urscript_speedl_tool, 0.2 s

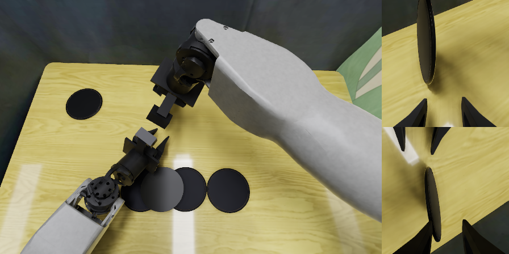R -57 422 268, -36 92 18, -84 -40 37, 32. L -87 518 197, 48 38 79, 81 15 -57, 37. Camera 547, 0 92 40, 100 0 0

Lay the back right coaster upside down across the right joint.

speedl(in_tool([0.002, -0.002, -0.001, 0.00, 0.00, 0.00]), a=5) # right
rq_move(165) # right
speedl(in_tool([0.009, -0.003, 0.006, 0.02, 0.01, 0.00]), a=5) # left
rq_move(148) # left
